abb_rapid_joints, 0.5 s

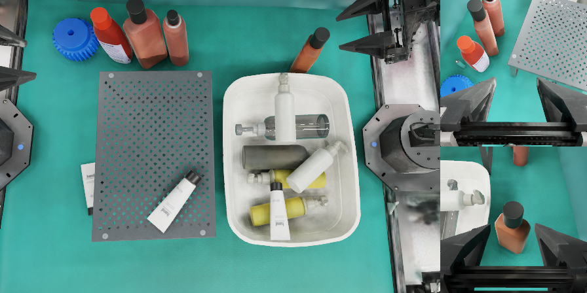R joints -88 -19 56 -113 -70 57, 202 -282 170, 2 86 -51, 100 0 3, 56. L joints 20 -58 47 1 54 -2, 78 259 277, 26 -67 -69, -93 -36 0, 49. Camera -127 -8 691, 18 -5 -98, 0 -100 5
T_ROB_R: MoveAbsJ [-88.0,-19.5,56.0,-113.1,-70.4,56.6], vmax, fine, tool0;
T_ROB_R: g_MoveTo 55.8;
T_ROB_L: MoveAbsJ [19.8,-57.6,47.0,0.8,54.0,-1.7], vmax, fine, tool0;
T_ROB_L: g_MoveTo 49.2;

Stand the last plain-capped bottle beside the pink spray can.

T_ROB_R: MoveAbsJ [-88.6,-18.4,56.2,-112.9,-70.3,55.9], vmax, fine, tool0;
T_ROB_R: g_MoveTo 54.7;
T_ROB_L: g_MoveTo 49.6;
